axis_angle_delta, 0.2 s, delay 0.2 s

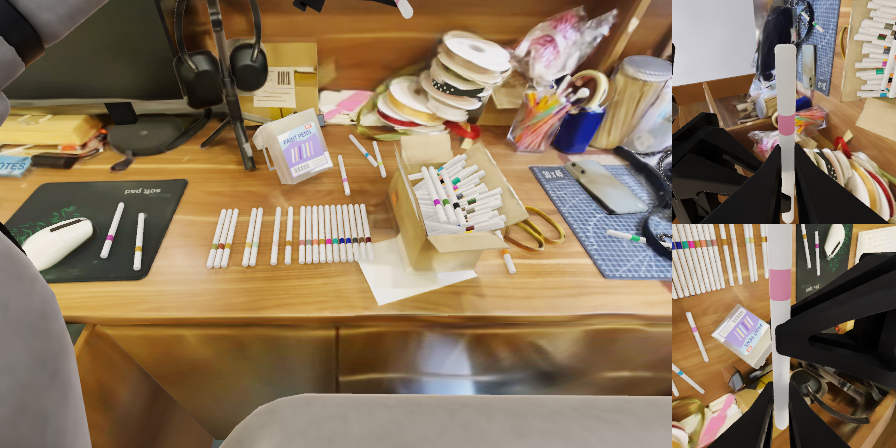R 525 -9 364, 0 67 -74, 0 74 67, 9. L 485 3 361, 2 -89 -45, -1 45 -89, 8. Base. Camera 65 59 441, 70 1 -71, 1 -100 0

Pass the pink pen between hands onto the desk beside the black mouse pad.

right position: 0.0 0.0 0.0; rotation: -0.60 0.80 0.00 0.1; gripper: 2.3
left position: -0.1 -0.1 0.1; rotation: 0.11 -0.68 -0.72 0.1; gripper: 0.0
base: 0.0 0.0 0.0
